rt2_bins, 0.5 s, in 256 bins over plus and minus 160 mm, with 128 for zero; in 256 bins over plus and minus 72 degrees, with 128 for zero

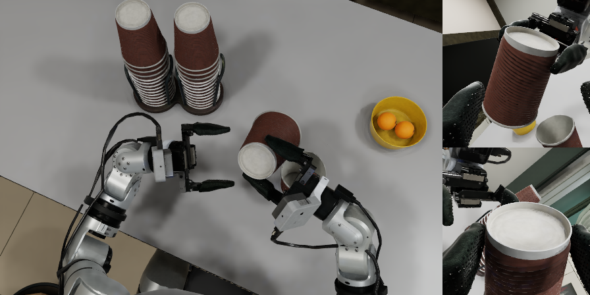R 295 13 284, 23 97 4, 60 -18 78, 65. L 287 68 253, 28 -90 32, -79 -41 -46, 77. Camera 67 -16 961, 31 13 -94, 38 -92 0

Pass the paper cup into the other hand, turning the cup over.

0 132 124 115 91 54 138 53 132 130 135 141 174 123 0
